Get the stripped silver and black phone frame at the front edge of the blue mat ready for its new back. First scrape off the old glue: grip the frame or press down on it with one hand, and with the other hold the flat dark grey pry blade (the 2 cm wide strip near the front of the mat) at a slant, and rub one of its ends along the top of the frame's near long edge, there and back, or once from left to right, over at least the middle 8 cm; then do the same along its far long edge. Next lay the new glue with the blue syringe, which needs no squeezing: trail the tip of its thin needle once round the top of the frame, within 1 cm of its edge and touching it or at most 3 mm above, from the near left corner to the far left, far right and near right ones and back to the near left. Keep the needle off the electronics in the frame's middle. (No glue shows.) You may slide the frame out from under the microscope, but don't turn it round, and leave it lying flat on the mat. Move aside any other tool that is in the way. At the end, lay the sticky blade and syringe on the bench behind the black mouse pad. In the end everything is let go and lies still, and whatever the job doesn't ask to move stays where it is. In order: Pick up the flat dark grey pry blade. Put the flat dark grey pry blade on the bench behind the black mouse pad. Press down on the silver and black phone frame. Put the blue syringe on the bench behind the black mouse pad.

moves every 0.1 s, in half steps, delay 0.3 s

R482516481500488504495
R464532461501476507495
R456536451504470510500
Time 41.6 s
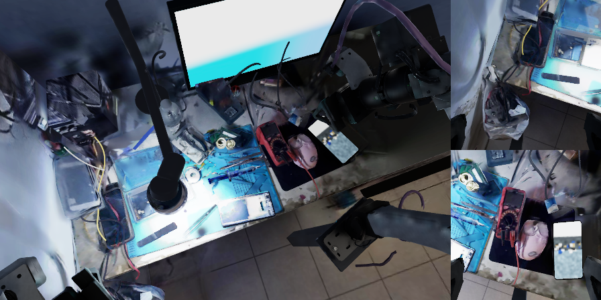C569 R559622320471590534580503560090 L435619231471587539580500560090

R445528446508464517494
R441522451511464520494
R440522457510466517500
R438526456509464519494
R436526456509462519494
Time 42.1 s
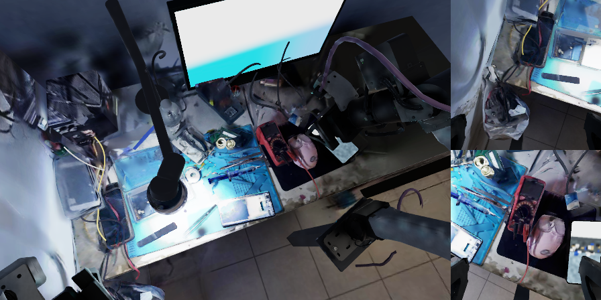C569 R553631311463589527569507572080 L435619231471587539580500560090

R441526455509464519500
R439522454511464520494
R437524454510464522494
R439522454510464522500
R437522454508464521494
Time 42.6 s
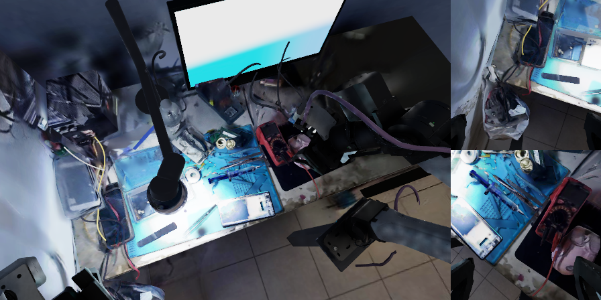C569 R544640301453586519553510584073 L435619231471587539580500560090

R435522453510464524494
R437520454508464523500
R438520452508464523494
R433518452510462524494
R435518453510464524500
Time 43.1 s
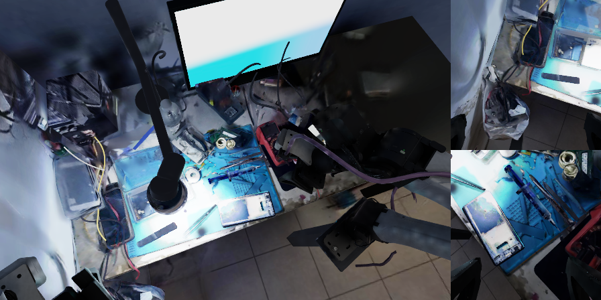C569 R534650289443582508530512595063 L435619231471587539580500560090

R433520452508464523494
R429522452507464525494
R432520456506464522500
R427520456506466522500
R423518456505466524500
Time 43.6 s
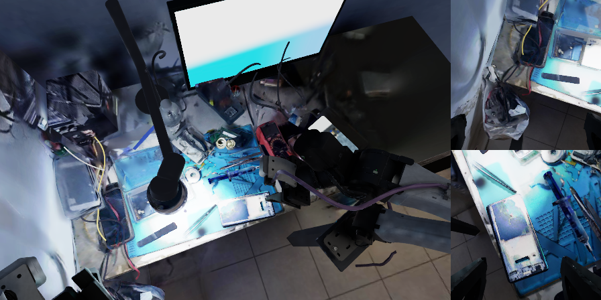C569 R526657280437577498510511599054 L435619231471587539580500560090

R422518454505468524500
R420520453506470522493
R415516455505470524493
R410516455503472523500
R434502472502480520500
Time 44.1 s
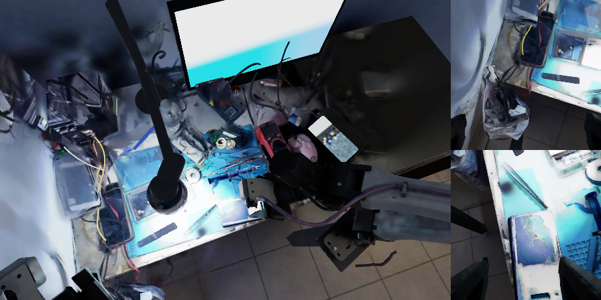C569 R514667270434574484487510599049 L435619231471587539580500560090

R432498471504480521500
R422494469503476523500
R407506458504472521500
R426496469502478520500
R425490468503478523494
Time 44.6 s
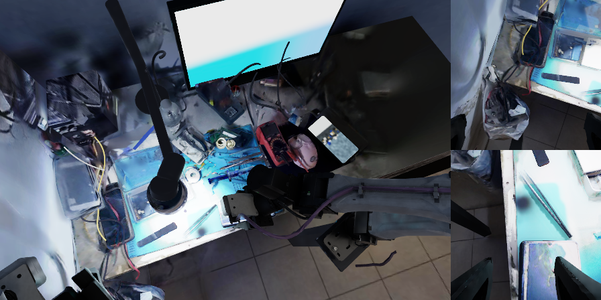C569 R504673264434571476475509596046 L435619231471587539580500560090

R419490466503476523494
R406502456501472522500
R431500464501478518500
R432500465501478518500
R427500462500476520500
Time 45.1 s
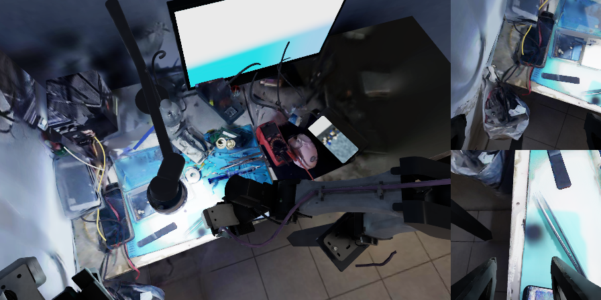C569 R490680258434568467461507592040 L435619231471587539580500560090

R414508457500472520500
R436506462499476517500
R448504480501486513500
R454502496500492511500
R452504501500496511500
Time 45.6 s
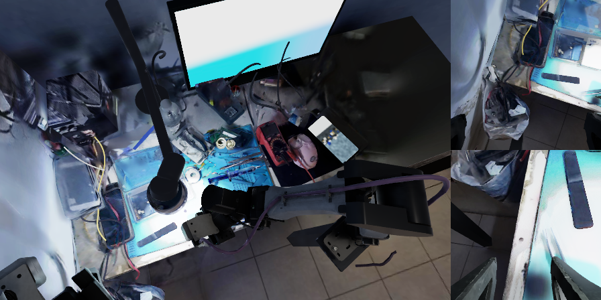C569 R479685253435565461451505587040 L435619231471587539580500560090

R458508506499498508500
R468506508499500506500
R470502509499500506500
R472500510499502508500
R474498511499502508500
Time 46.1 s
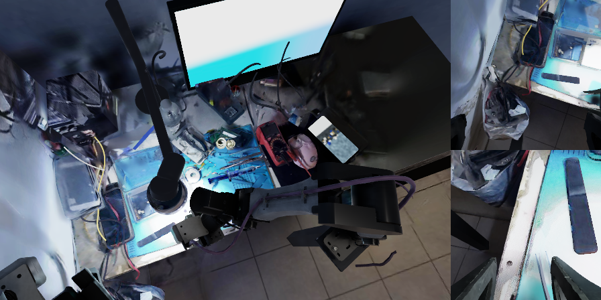C569 R473689252435564459449504586040 L435619231471587539580500560090

R476500511499502506500
R475498513499504506500
R473496517499504506500
R477496514499504506500
R480496511500504504500
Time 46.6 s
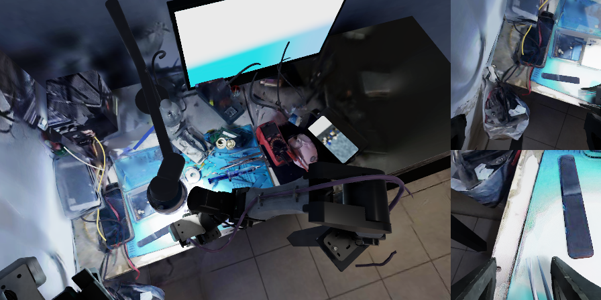C569 R471690254434564460450503586040 L435619231471587539580500560090

R482496506
R485496505
R485496505
R485496505
R486496503
R486496503
R488496503
